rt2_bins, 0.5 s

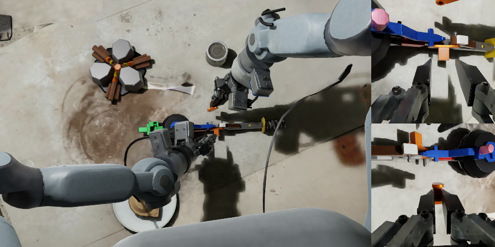R 393 -98 62, -21 43 -88, 11 90 41, 9. L 309 -76 51, 38 -53 -75, -8 -83 55, 28. Camera 117 19 1204, 20 -3 -98, -14 -99 0

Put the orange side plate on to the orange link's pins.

0 124 128 116 129 129 134 255 129 127 129 128 127 128 185
